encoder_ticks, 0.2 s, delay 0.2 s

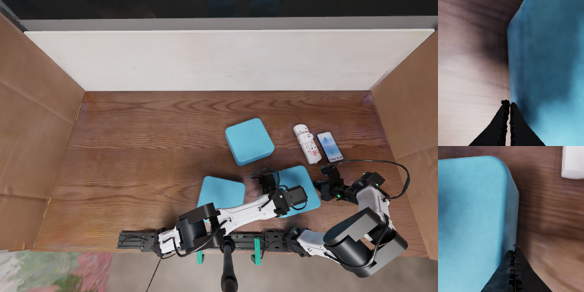R joints -49 91 49 -49 -33 -68, 226 -380 67, 40 34 -85, 35 -91 -20, 0. L joints -73 122 95 -51 -9 -84, 172 -177 66, 24 -15 -96, 20 -96 20, 0. Camera 65 28 898, 38 1 -93, 0 -100 -1
1486,3078,2608,1494,1675,1273,0,1216,3434,3130,1470,1942,1090,0

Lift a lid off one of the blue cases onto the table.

1496,3070,2601,1495,1673,1279,0,1217,3448,3155,1461,1941,1088,0
